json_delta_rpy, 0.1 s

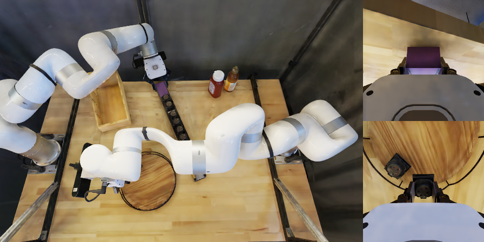R -138 166 93, 0 1 -100, -100 5 0, 33. L 325 28 27, -63 -22 -74, 34 -94 0, 54. Camera -285 -63 890, 43 -1 -90, -4 -100 -1

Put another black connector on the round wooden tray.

{"right": {"position": {"x": 0.2, "y": 0.5, "z": -7.1}, "grip": 0.00}, "left": {"grip": 0.14}}
